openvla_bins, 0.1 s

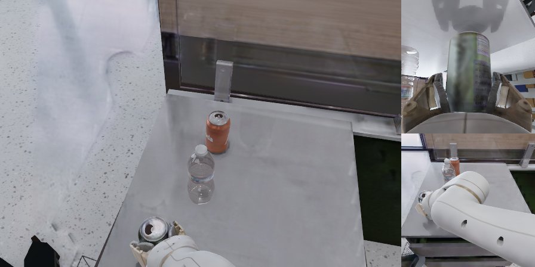R -95 220 738, -41 -7 91, -85 40 -35, 70. Camera 803, 1 -65 -76

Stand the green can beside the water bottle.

129 125 125 128 128 128 43
